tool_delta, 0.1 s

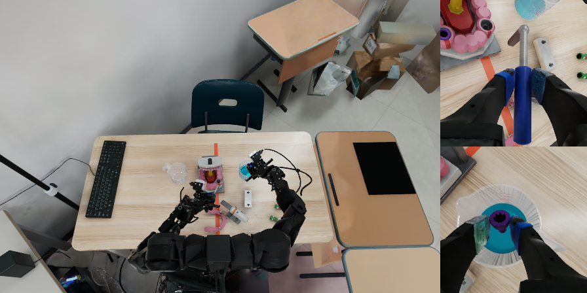R 154 1185 552, -46 69 56, 76 -1 65, 18. L -16 1141 389, 54 62 57, 84 -42 -34, 16. Camera 1295, 1 87 49, 100 -1 0

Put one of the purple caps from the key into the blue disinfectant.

R500500500500499501516 L500500500500500500484
